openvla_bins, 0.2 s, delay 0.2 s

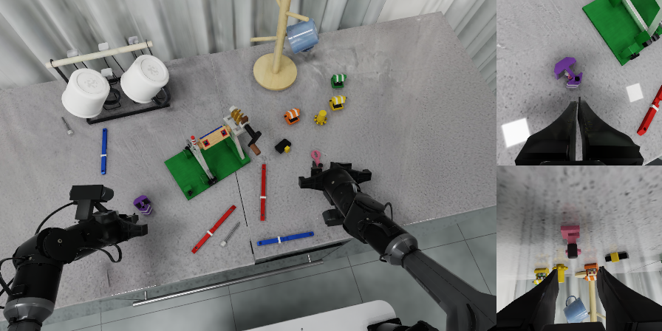R 181 4 769, -11 -42 90, -99 12 -7, 40. L -256 122 700, 26 -5 97, 97 -4 -26, 0. Camera 759, -1 -40 -92

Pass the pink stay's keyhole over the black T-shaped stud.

128 128 127 128 128 128 103 128 128 128 128 128 128 0
